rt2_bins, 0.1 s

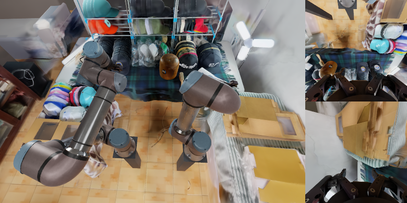R 432 -523 162, 30 -74 -60, 3 63 -77, 88. L 372 316 389, 46 3 -89, 0 100 4, 88. Camera -280 6 1073, 53 5 -85, 5 -100 -3

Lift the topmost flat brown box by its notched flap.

0 126 128 127 126 128 127 0 128 128 128 128 128 128 0
